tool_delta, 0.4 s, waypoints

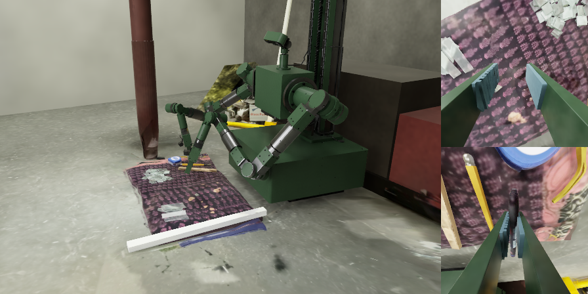R -174 810 2096, 19 98 4, -19 -1 98, 9. L -155 741 1721, -37 93 4, 8 -1 100, 37. Camera 861, 0 34 94, 100 0 0

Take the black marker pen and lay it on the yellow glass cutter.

R502499513500500500491 L497501502500500500499
